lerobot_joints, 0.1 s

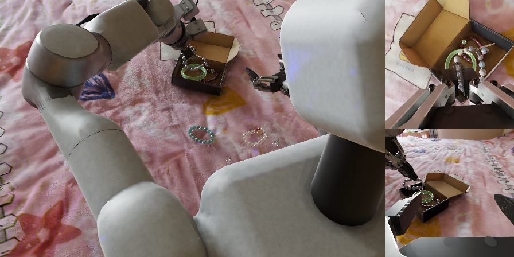R joints -79 77 31 115 12 -22 -6, 535 -200 156, 94 17 -28, 17 -98 0, 100. L joints -28 -78 89 -57 -64 24 30, 666 -49 99, 27 -37 -89, -96 -20 -21, 5. Camera -133 220 1021, 51 -17 -84, -33 -94 -1
{"right_j1.pos": -78.6, "right_j2.pos": 76.8, "right_j3.pos": 31.3, "right_j4.pos": 114.7, "right_j5.pos": 11.5, "right_j6.pos": -21.8, "right_j7.pos": -6.4, "right_grip.pos": 100, "left_j1.pos": -28.3, "left_j2.pos": -78.5, "left_j3.pos": 89.4, "left_j4.pos": -57.2, "left_j5.pos": -64.5, "left_j6.pos": 24.2, "left_j7.pos": 29.6, "left_grip.pos": 5}

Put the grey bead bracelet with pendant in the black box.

{"right_j1.pos": -78.6, "right_j2.pos": 76.8, "right_j3.pos": 31.3, "right_j4.pos": 114.7, "right_j5.pos": 11.5, "right_j6.pos": -21.8, "right_j7.pos": -6.4, "right_grip.pos": 100, "left_j1.pos": -25.9, "left_j2.pos": -80.5, "left_j3.pos": 89.4, "left_j4.pos": -54.8, "left_j5.pos": -64.4, "left_j6.pos": 23.5, "left_j7.pos": 28.2, "left_grip.pos": 0}
